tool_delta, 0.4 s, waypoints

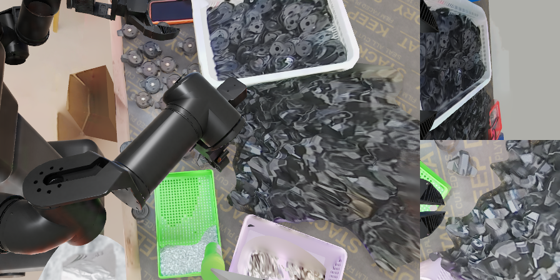R 20 960 307, 23 96 -14, 71 -26 -66, 8. L -55 862 642, 96 26 -7, -7 0 -100, 94. Camera 1071, 0 93 36, 100 0 0

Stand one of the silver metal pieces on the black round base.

R534364497499498506492
